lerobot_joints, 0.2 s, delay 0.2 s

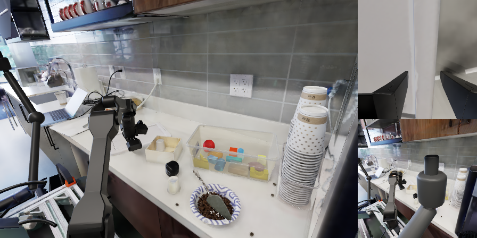R joints 45 144 121 -54 -6 68, 365 393 18, 8 23 -97, -37 -90 -24, 42. Camera -52 -325 493, 68 62 -40, 66 -75 -6
{"j1.pos": 45.2, "j2.pos": 144.1, "j3.pos": 121.0, "j4.pos": -54.0, "j5.pos": -5.8, "j6.pos": 68.1, "grip.pos": 49}

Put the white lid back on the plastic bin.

{"j1.pos": 45.2, "j2.pos": 144.0, "j3.pos": 120.9, "j4.pos": -53.8, "j5.pos": -5.8, "j6.pos": 68.1, "grip.pos": 0}
